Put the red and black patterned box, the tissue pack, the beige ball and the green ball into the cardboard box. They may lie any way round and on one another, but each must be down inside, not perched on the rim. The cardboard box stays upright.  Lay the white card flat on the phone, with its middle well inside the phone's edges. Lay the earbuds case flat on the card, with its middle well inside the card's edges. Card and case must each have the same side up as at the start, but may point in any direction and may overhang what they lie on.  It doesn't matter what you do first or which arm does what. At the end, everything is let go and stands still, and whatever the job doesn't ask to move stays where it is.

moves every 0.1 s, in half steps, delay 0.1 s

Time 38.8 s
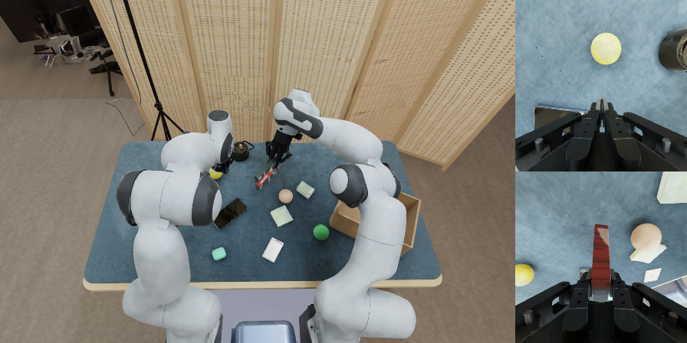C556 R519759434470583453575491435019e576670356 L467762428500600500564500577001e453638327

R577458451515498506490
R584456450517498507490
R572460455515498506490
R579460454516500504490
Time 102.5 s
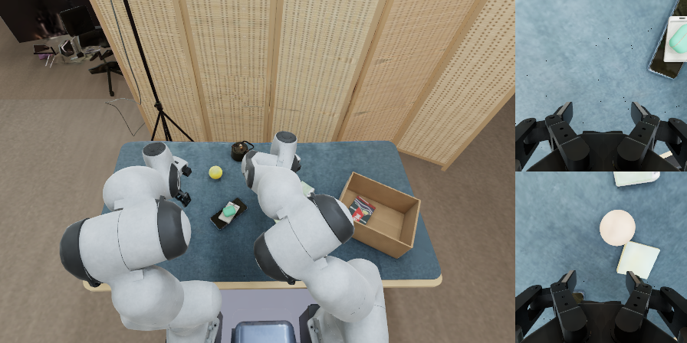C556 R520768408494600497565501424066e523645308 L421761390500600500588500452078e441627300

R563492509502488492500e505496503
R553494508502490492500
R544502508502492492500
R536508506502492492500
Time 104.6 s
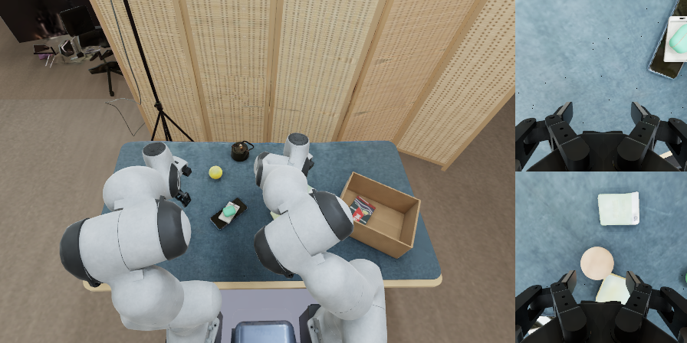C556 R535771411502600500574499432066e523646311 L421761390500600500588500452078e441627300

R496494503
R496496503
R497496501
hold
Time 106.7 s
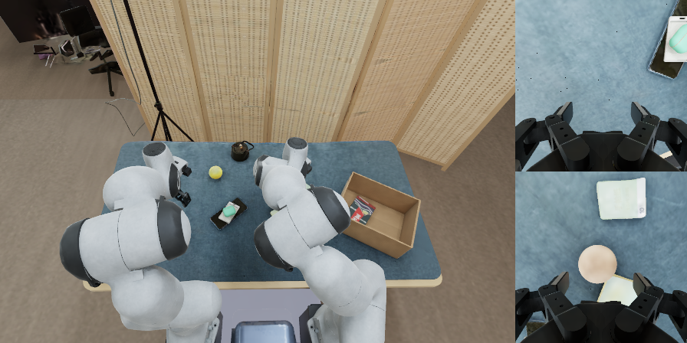C556 R534779410500600497572498431085e523648315 L421761390500600500588500452078e441627300

R507544520506496497500
R506538519505496498500
R504538518504496500500
R505538516506496501500
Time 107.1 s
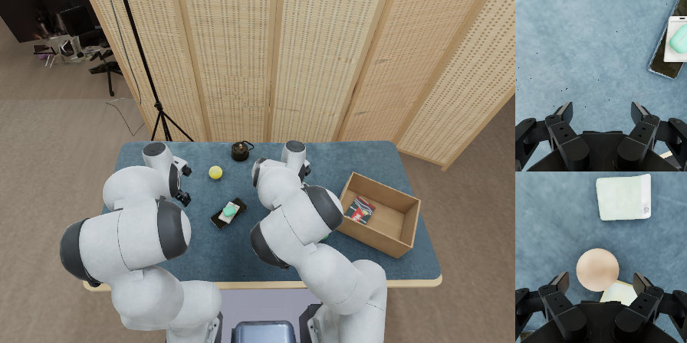C556 R534783410501600497572497431085e521651317 L421761390500600500588500452078e441627300

R507538517506496501500
R508540515507496499500
R508536515505496498500
R506530515505496498500
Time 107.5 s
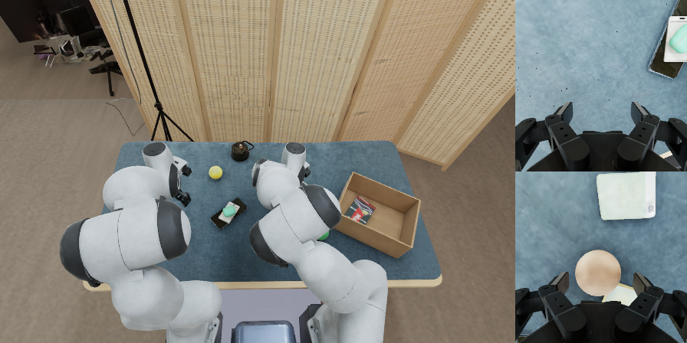C556 R534785410501600497572498430085e520653319 L421761390500600500588500452078e441627300

R505526516505496498500
R505522516507496499500
R505520516506496501500
R506520515506496501500
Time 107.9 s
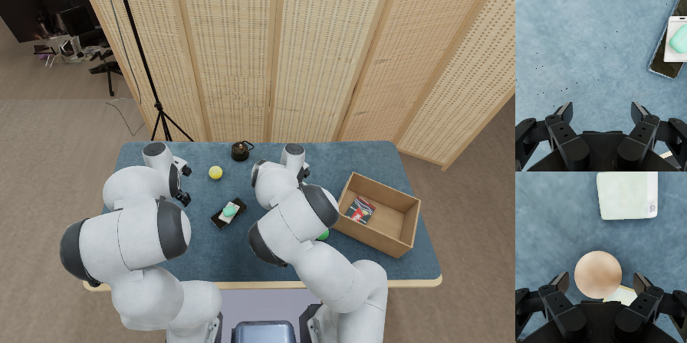C556 R534787411501600498572498431085e520654319 L421761390500600500588500452078e441627300

R507518513
R506514510
R503508506
R498502504
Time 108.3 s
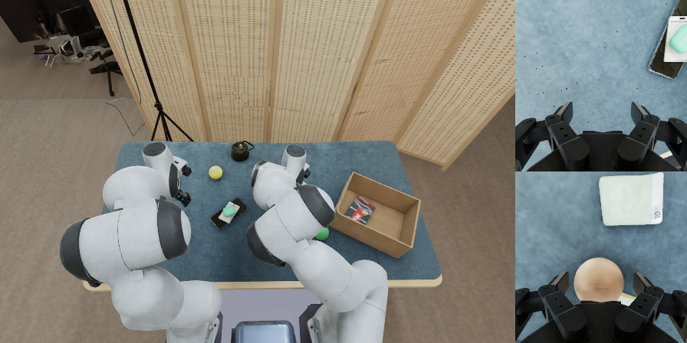C556 R535789412501600500573499432085e518656320 L421761390500600500588500452078e441627300

R497496501
R496494500
R496494498
R497494496
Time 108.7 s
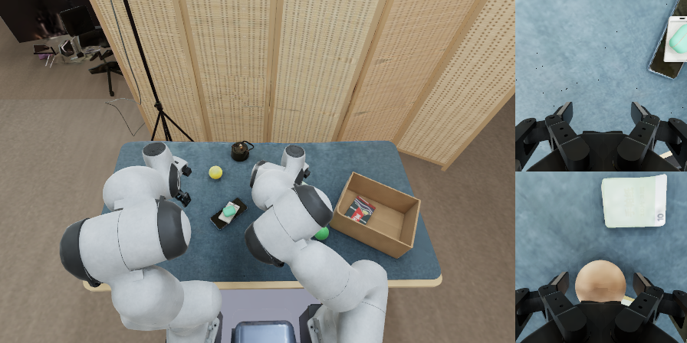C556 R535790413502600500573499432085e518657320 L421761390500600500588500452078e441627300

R499496497
R499496497
R499496497
R499496497
R499496497
R499496497
R499496497
R500496496
R500496496
R501498494
R501500494
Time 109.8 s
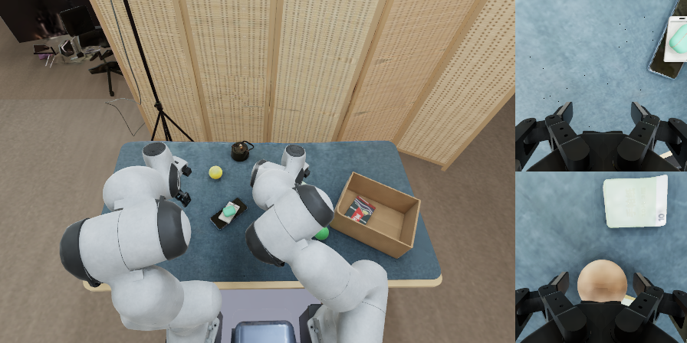C556 R535789413501600501573500432085e518656320 L421761390500600500588500452078e441627300

R501500494
R502502496
hold
hold
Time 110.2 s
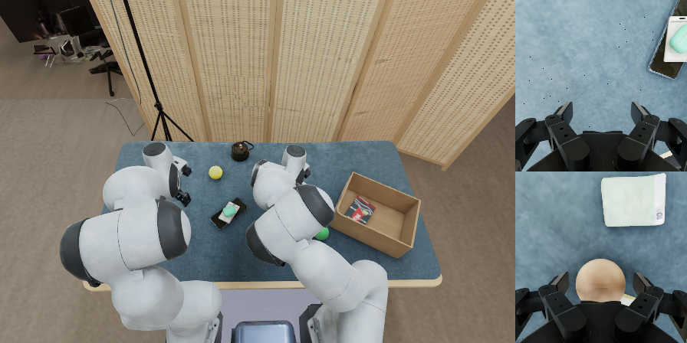C556 R535789412500600500573500432085e518656320 L421761390500600500588500452078e441627300

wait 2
R498500499499498497460
R498500499499500497460
R498500499499500497460
R500500500499500497460
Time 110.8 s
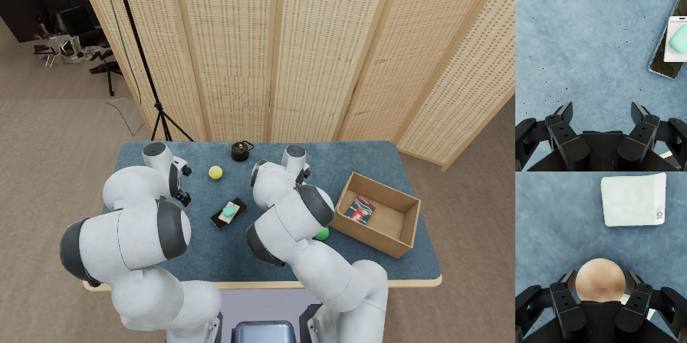C556 R535789412500600500573500432067e518656320 L421761390500600500588500452078e441627300

R502500501498500499460
R503500499498500499460
R503500499498500499460
R503500499498500499460
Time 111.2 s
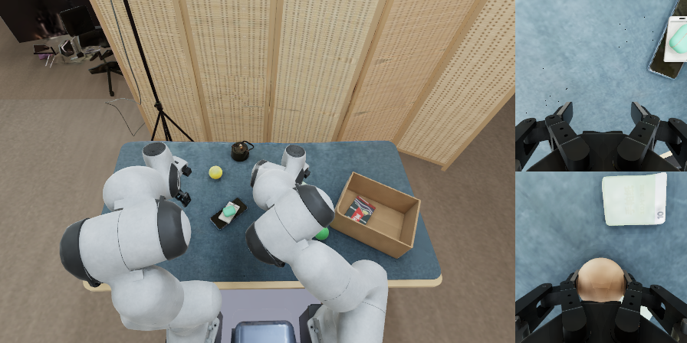C556 R534789412500600500573500432050e518656320 L421761390500600500588500452078e441627300

hold
hold
hold
hold
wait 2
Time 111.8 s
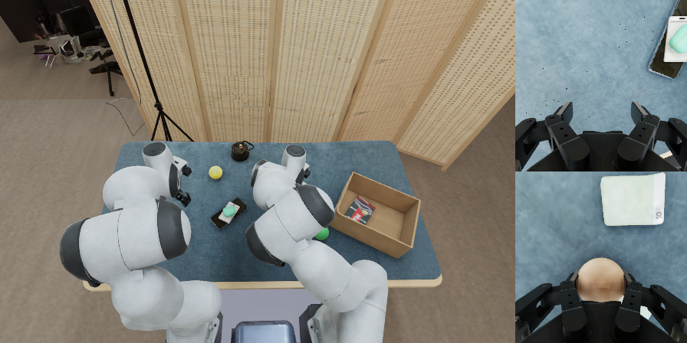C556 R535789412501600500573499432050e518656320 L421761390500600500588500452078e441627300

hold
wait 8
R499472502
R499444502
R499402502502504501490
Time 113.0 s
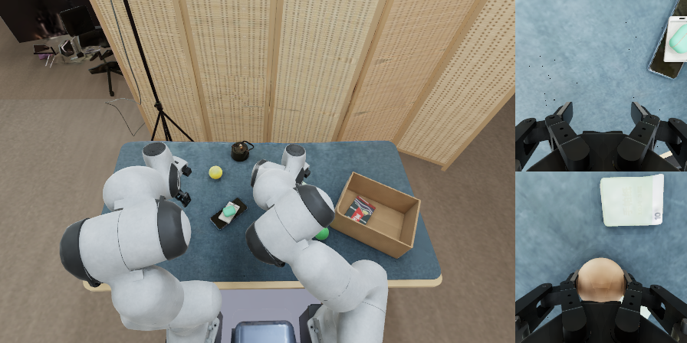C556 R535788412502600499573498432050e518655319 L421761390500600500588500452078e441627300

R495368497503506504490
R500346487502508505490
R510338473500508509490
R537354456499508511490
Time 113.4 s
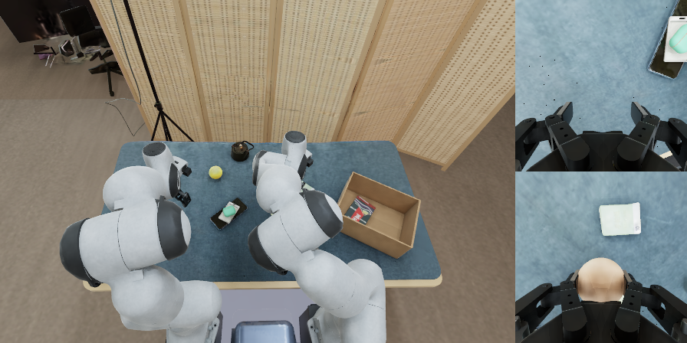C556 R537769415506600500571496430050e521649312 L421761390500600500588500452078e441627300

R558372443498508512490e589414419
R569414435498508512490e580430432
R572450434498506512490
R569476440497506510490
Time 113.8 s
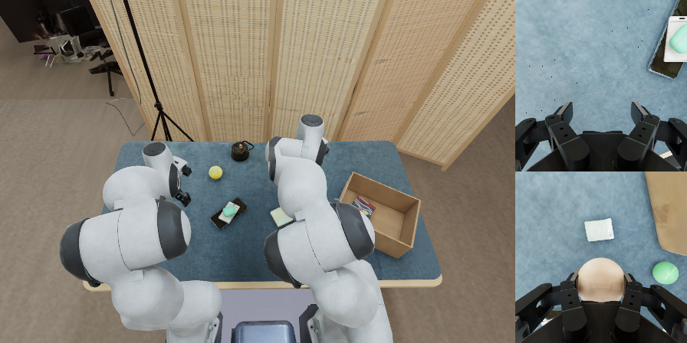C556 R548747411505600501568497426050e530639302 L421761390500600500588500452078e441627300

R545496451498502508490
R549504456498498508490
R556508455499496506490
R571510452499496506490
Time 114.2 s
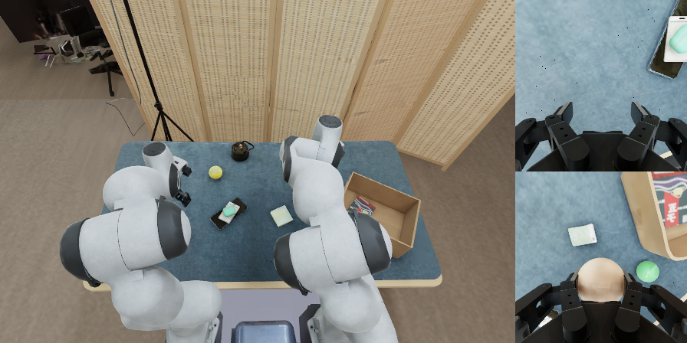C556 R558743405503600500564498423050e534635297 L421761390500600500588500452078e441627300

R559512459497496505490
R563514459498496504490
R566516458
R574516456500496504490
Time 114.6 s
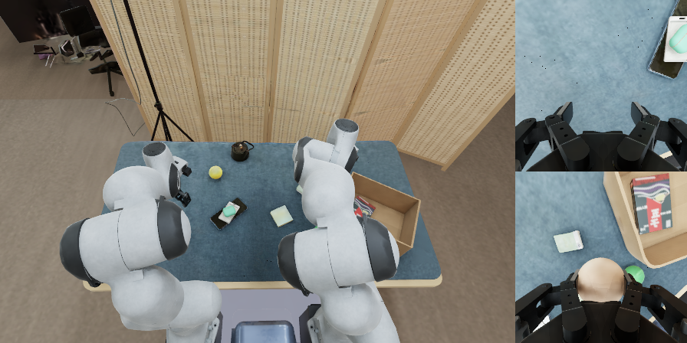C556 R569743400502600500562498421050e536634295 L421761390500600500588500452078e441627300

R562516461e518490492
R567514461501496503490
R569516460502496501490
R577516460502496501490
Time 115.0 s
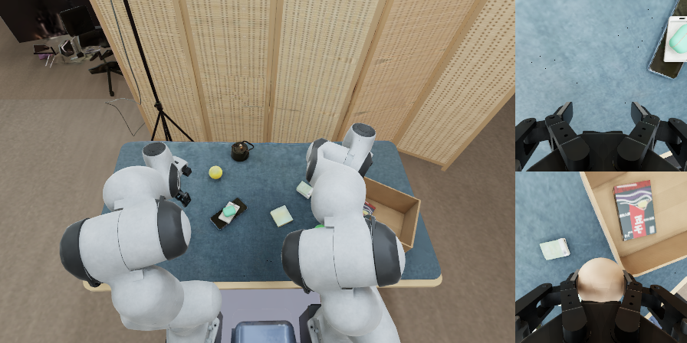C556 R580743395501600499560498420050e538633294 L421761390500600500588500452078e441627300

R562518465
R568518466502496501490
R575518466
R586518463503498499490
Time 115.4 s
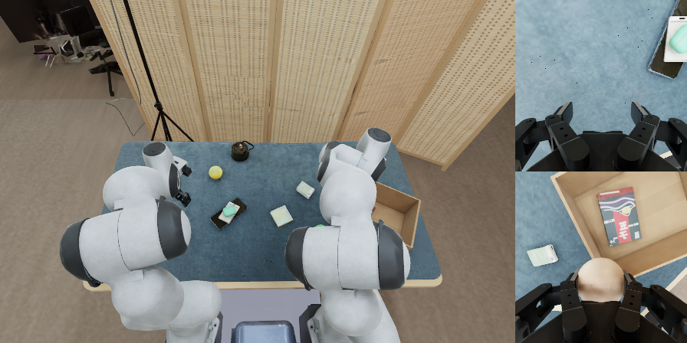C556 R590743390501600498558498419050e539632294 L421761390500600500588500452078e441627300

R573518469
R574520468e536488506
R576522468504496500490e544486508
R583524465504496502490
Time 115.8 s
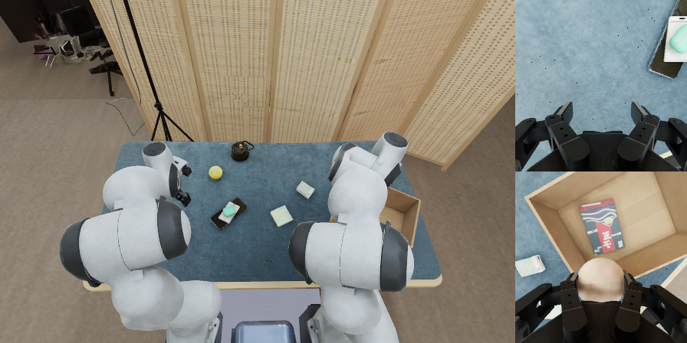C556 R601743385502600498556497417050e541632295 L421761390500600500588500452078e441627300

R564528473504496505490
R566534474503496506490
R571538475503496506490
R580542470503496504490
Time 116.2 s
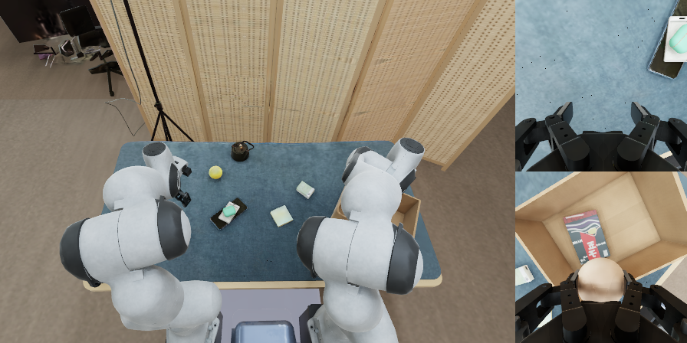C556 R613743380503600498554497416050e545631296 L421761390500600500588500452078e441627300

R565538476504496505490
R563550477504496505490
R563562477504496505490
R566572474504496505490
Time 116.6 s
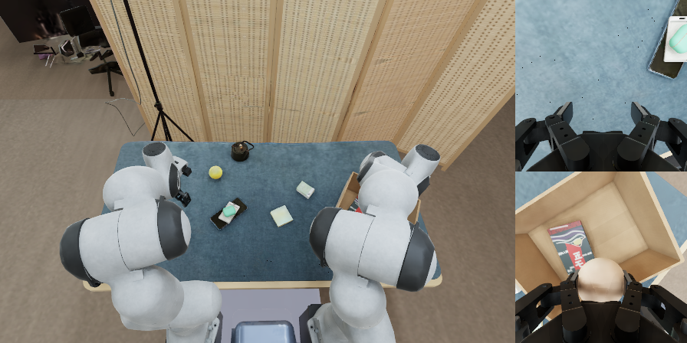C556 R624746376503600498552497415050e552629298 L421761390500600500588500452078e441627300

R549566481503496506490
R530582491505496507490
R516596500505494507490
R507612504504496505490
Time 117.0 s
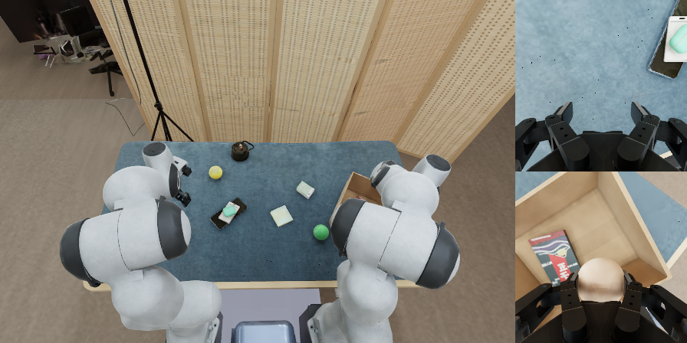C556 R633753372503600497552496414050e563628300 L421761390500600500588500452078e441627300

R496598507505498507490
R486602513509498509490
R484600516510498510490
R482598517510498510490
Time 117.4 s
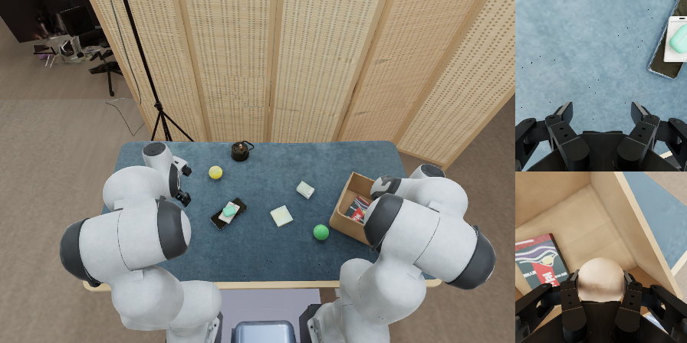C556 R636765370505600495552493415050e579628301 L421761390500600500588500452078e441627300

R475594516511500513490e634534500
R473574517509500512490e597530505
R474562518508498511490
R476550519506498506490
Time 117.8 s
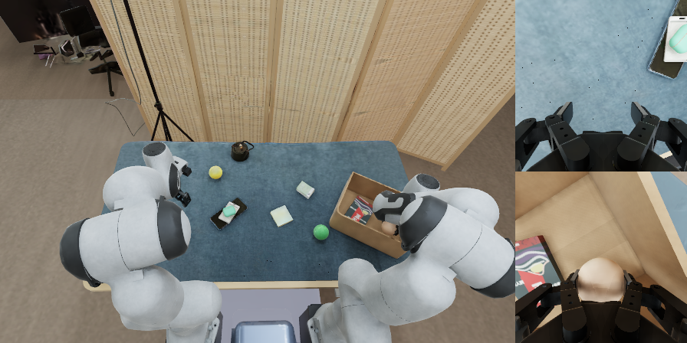C556 R636776370503600497552495415050e595631300 L421761390500600500588500452078e441627300

R481542519506498506490
R482540517506498506490
R480540516508498507490
R480540516508498507490
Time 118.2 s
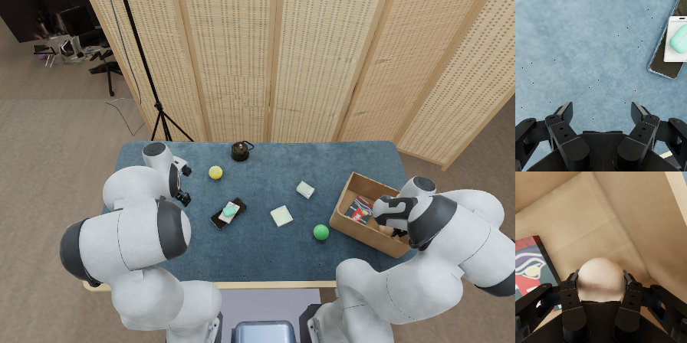C556 R636780370503600496552495415050e600633301 L421761390500600500588500452078e441627300

R478540515508498507490
R478540515507498508490
R478536515505498507490
R478530515505498507490
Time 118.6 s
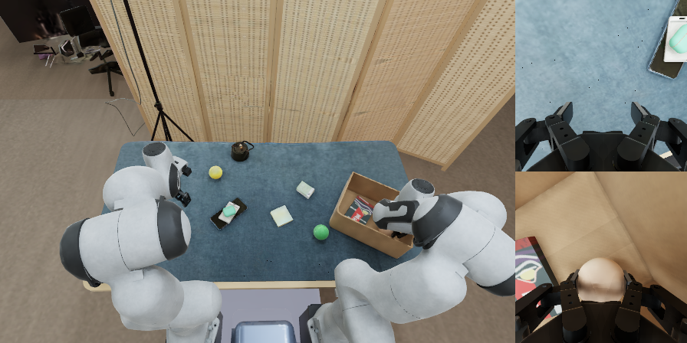C556 R636783370503600497552495415050e603635302 L421761390500600500588500452078e441627300

R478524515506498506490
R478520515506498506490
R479518514506498506490
R479518514506498506490
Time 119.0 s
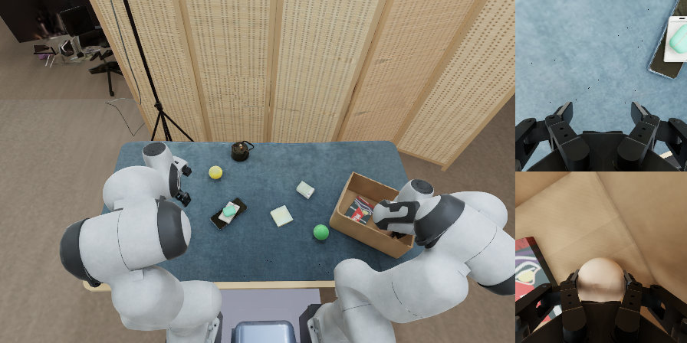C556 R636784371503600497552495415050e605636302 L421761390500600500588500452078e441627300

R481516510506498506490
R485514506504500505490
R492508502
R496502498
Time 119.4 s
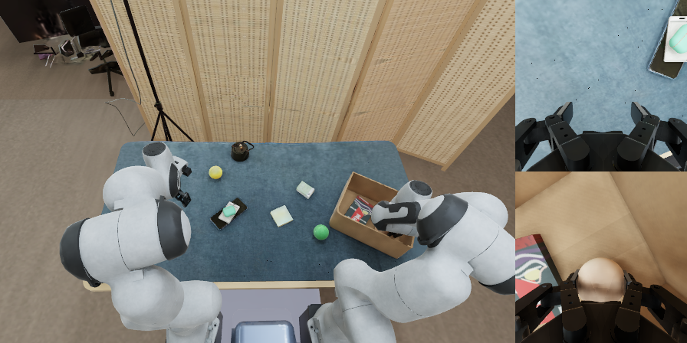C556 R633786372501600499553499415050e607637303 L421761390500600500588500452078e441627300

hold
R502496496
R502496496
R502496496
R502496496
R502496496
R502496496
R502496496
R502496496
R502496496
R502496496
R502496496
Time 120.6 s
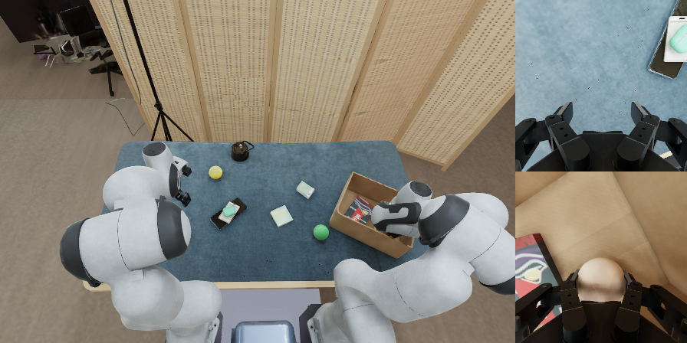C556 R633787373500600500553500415050e608637303 L421761390500600500588500452078e441627300

R499498497
hold
hold
hold
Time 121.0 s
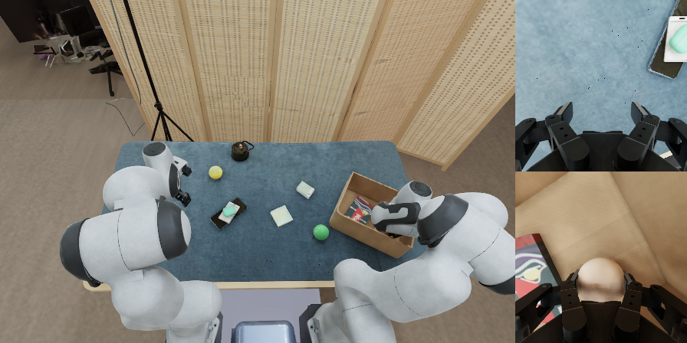C556 R633786372501600499553499415050e607637303 L421761390500600500588500452078e441627300

hold
hold
R499500502500500500524
R499500502500500500524
R499500502500500500524
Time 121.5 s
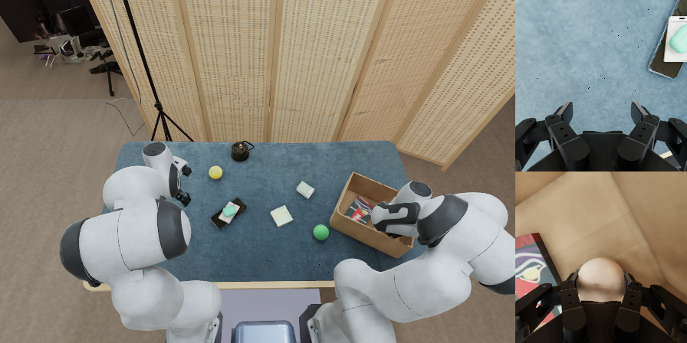C556 R633786372501600499553499415054e607637303 L421761390500600500588500452078e441627300

R499500502500500500516
R499500502500498500505
hold
hold
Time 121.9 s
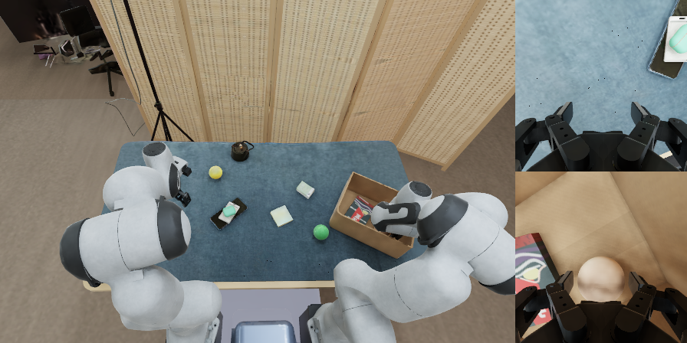C556 R633786372501600499553499415074e606636302 L421761390500600500588500452078e441627300

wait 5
R502498501
R502496501
R502456501
R502418501
R496376500
R493352492
R470354497492512493500
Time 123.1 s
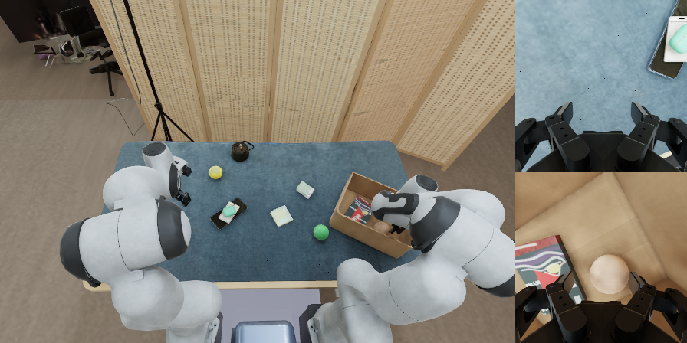C556 R632776376497600503552504415074e597633301 L421761390500600500588500452078e441627300

R447364505490526493500
R430396519491532491500
R422422535497532494500
R419442545499534497500e406506492
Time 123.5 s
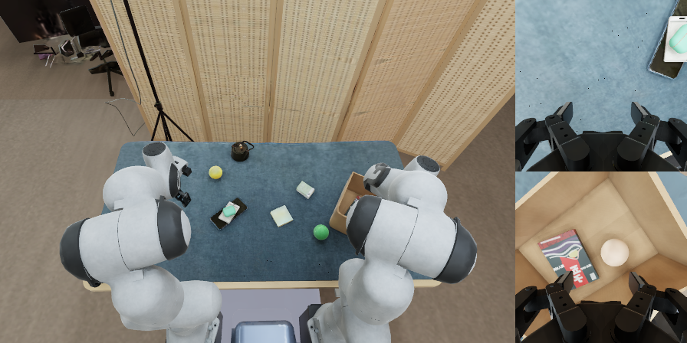C556 R626757379501600500542499409074e567628302 L421761390500600500588500452078e441627300

R437466536500526504500e456504492
R435476544502528508500
R430482549503530511500
R418482558503534511500
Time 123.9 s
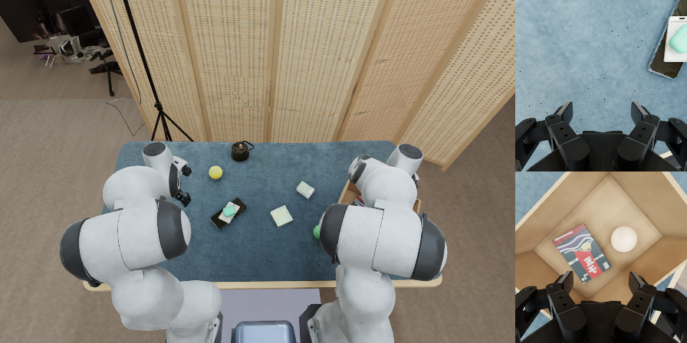C556 R617752384505600498530497405074e555629301 L421761390500600500588500452078e441627300

R428484550503526511500
R423484554502526508500
R420484555502528508500
R411484559502532508500
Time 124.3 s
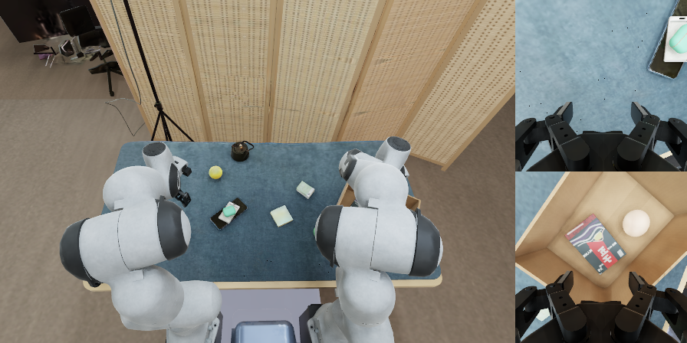C556 R607751390504600499517498401074e554629301 L421761390500600500588500452078e441627300

R429486548502526508500
R428486550502528508500e500502509
R429486550502530508500e505502512
R419486556500534509500
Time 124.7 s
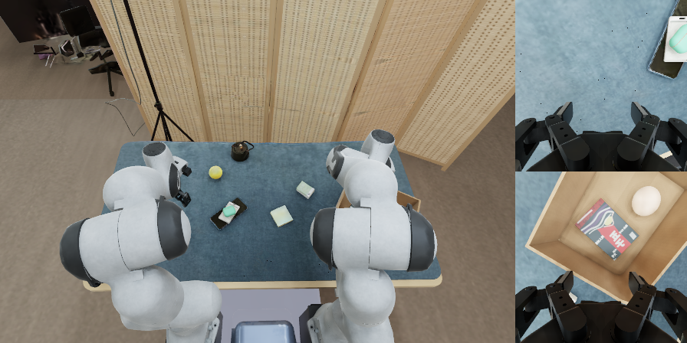C556 R597750397505600500504499400074e552630302 L421761390500600500588500452078e441627300

R433488548500526509500
R429488550500526509500
R428488554500528509500
R419490561499530511500
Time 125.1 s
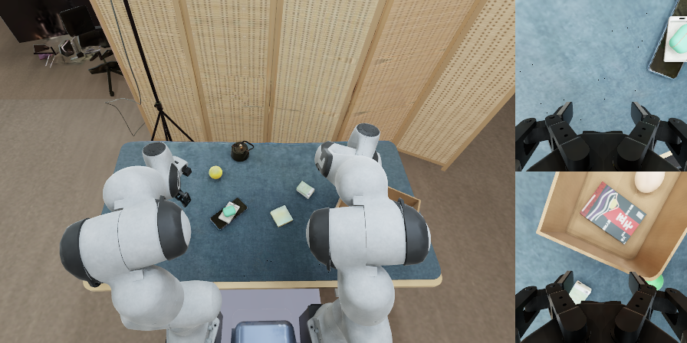C556 R587749403505600500490500401074e550631304 L421761390500600500588500452078e441627300

R434488551499524511500
R431494551501524510500
R430500553501528510500
R420506559501532510500
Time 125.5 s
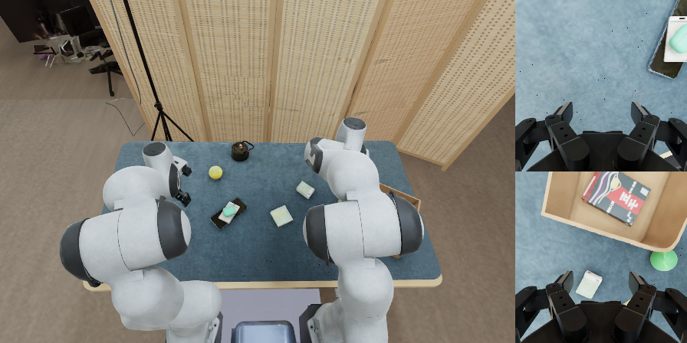C556 R578750410504600500478500403074e549632308 L421761390500600500588500452078e441627300

R435506549499526506500
R440522547498526504500
R442538548499530502500
R437552553499534502500
